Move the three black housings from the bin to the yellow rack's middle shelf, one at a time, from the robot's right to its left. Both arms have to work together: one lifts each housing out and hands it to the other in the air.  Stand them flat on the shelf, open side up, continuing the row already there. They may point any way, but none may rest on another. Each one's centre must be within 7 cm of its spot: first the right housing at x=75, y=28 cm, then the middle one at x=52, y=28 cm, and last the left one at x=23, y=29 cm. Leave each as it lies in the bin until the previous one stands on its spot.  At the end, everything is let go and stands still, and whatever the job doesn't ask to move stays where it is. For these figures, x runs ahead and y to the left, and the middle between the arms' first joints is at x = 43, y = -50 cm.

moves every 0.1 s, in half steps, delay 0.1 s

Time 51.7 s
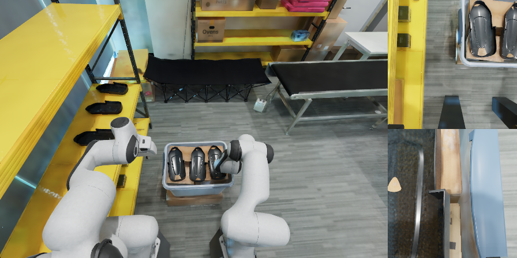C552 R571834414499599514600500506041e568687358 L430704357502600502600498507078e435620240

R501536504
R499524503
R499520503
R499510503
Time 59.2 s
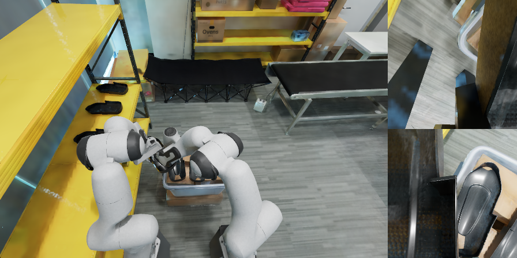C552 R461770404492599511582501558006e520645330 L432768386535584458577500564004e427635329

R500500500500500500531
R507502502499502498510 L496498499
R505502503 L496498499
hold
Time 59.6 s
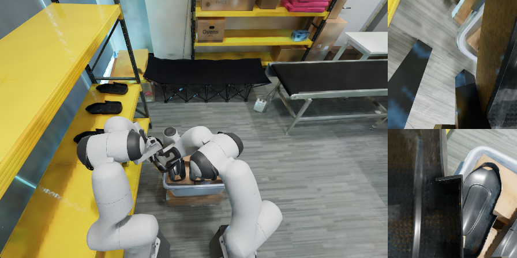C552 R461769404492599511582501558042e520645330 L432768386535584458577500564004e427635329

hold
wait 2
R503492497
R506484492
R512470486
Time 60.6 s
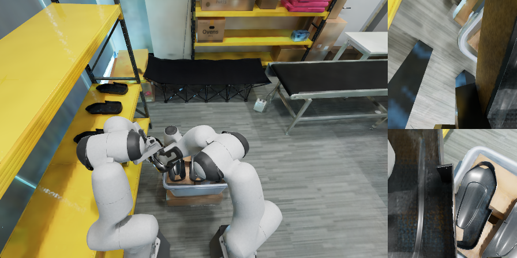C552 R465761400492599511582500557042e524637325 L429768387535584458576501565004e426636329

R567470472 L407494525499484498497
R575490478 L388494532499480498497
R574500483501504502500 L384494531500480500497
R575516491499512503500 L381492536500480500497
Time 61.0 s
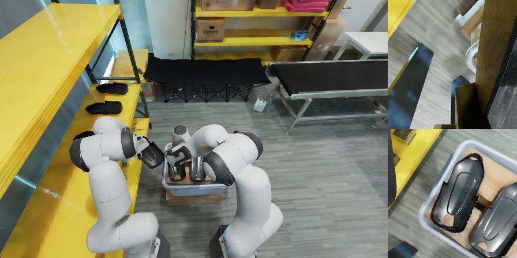C552 R479756395493599511582500557042e532630319 L408766391540584463567501574004e419638330

R574522495498516501500 L383492535499480498497
R568530503498520501500 L381492536499480498497
R563532507498524501500 L381492534500480500497
R558536511498526501500 L381492530500478500497
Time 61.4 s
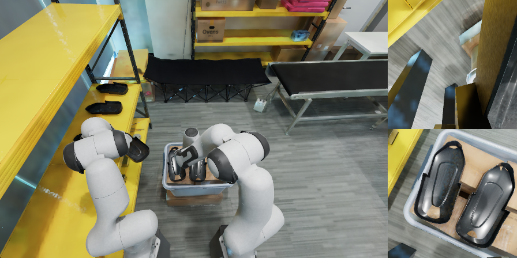C552 R494761395494599510590501544042e535629320 L382764398544584470555501584004e409645333

R556536511498526501500 L380494526499478498497
R552534511498526501500 L378496507499478498497
R554536510497526499500 L378496493499476498497
R554534512499526498500 L385496468502476499497
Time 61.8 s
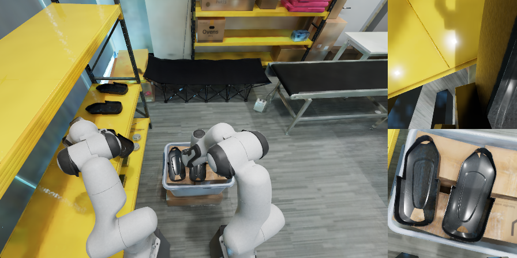C552 R506768398497600509597501526042e536632325 L356762400548585478540501592004e398654334

R550534513500524500500 L388498452502476499497
R544530511498522501500 L401500433502478499497
R541528510498520501500 L409502426501480497497
R535522510500518500500 L413504419500480500497
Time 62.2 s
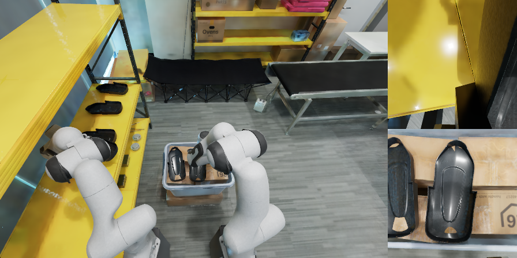C552 R517775400499600508600500508042e537636330 L333761388551585487523501597004e387657329

R532522507500516500500 L412504417500478500497
R527518506498512501500 L412504417502480499497
R523516505498510501500 L412504417502480499497
R516510505500508500500 L416508414502480499497
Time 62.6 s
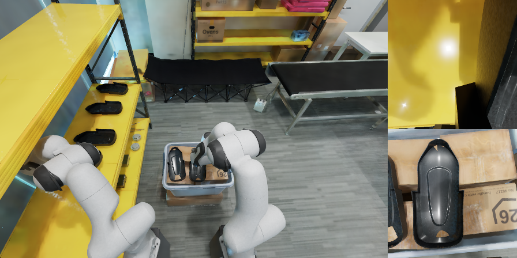C552 R524780402500600507600500497042e537638333 L314761369552585495508501600004e379658322

R511508501500508500500 L421512412502480499497
R504504501 L438526404502484499497
L451538398502488499497
L485554406500492500497
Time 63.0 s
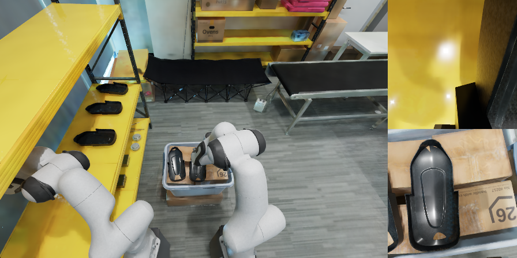C552 R526781402501600507600500493042e538639334 L299764348552585503495500600004e372661315

L511564417
L534564447
L537556465
L529538486
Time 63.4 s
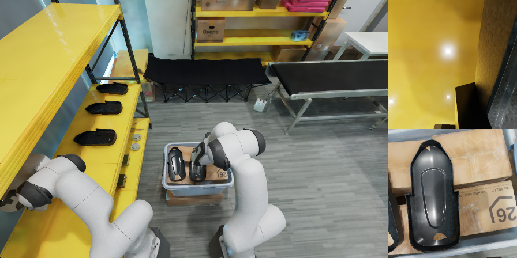C552 R525781402501600507600500492042e538639334 L301777333553585503492501600004e369662312

L526528496
L512512505
L505504503
hold
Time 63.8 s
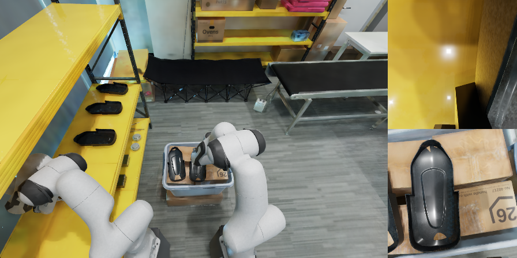C552 R525781402501600507600500493042e538639334 L305781331552585503493501600004e370661313

hold
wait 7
L500508500
L500514500
L498514501
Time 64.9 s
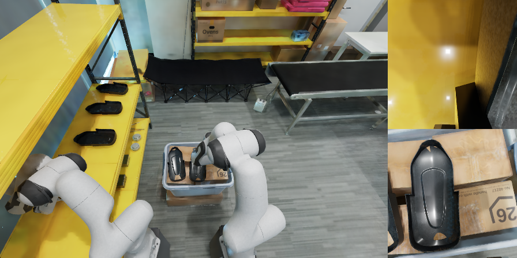C552 R526781402501600507600500493042e537639334 L305782331552585504492500600004e370661313

L496512501
L498512501
L500514500
L498516501
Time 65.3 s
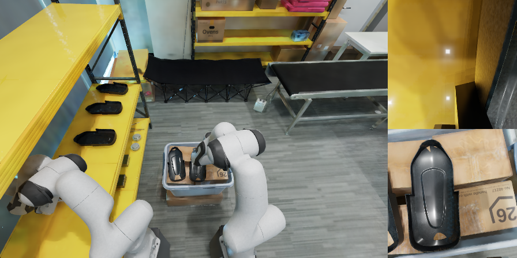C552 R526781402501600507600500493042e537639334 L305785331552585504492500600004e369663313

L499514503
L499514503
L500500500
hold
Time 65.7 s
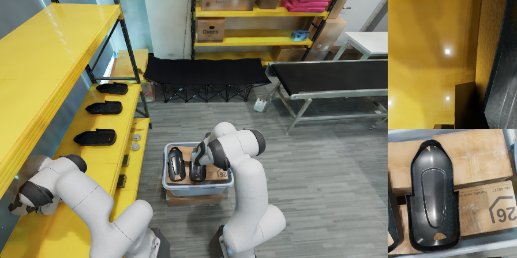C552 R526781402501600507600500493042e537640334 L305786331552585504492500600004e369664313

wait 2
R503520501 L502502499500500500538
R503538503 L502502499500500500539
R507574510504498501500 L500500500500500500531
R509594516 L498500501500500500510
R511616515504498501500 L492486501
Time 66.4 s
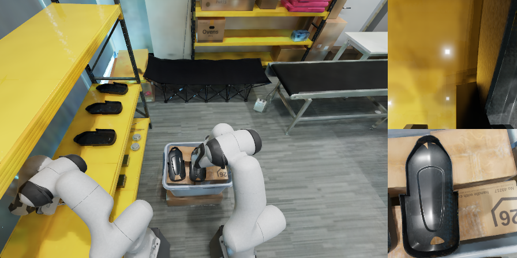C552 R527791402501600508600500493042e537647340 L305786331552585504492500600044e369664313

R510622518506498500500 L485474499
R508616518506498500500 L473454496
R509608516 L467444494
R507584517503498501500 L467448496
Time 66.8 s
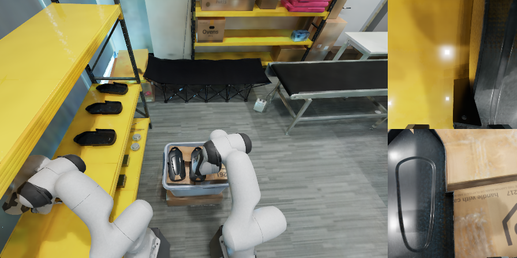C552 R529816404501599512600500495042e536668351 L301780331552585505492500600041e369662312

R505572515504498501500 L472454497
R502552508 L480470498
R500540506 L487476498
R500518506 L493488498
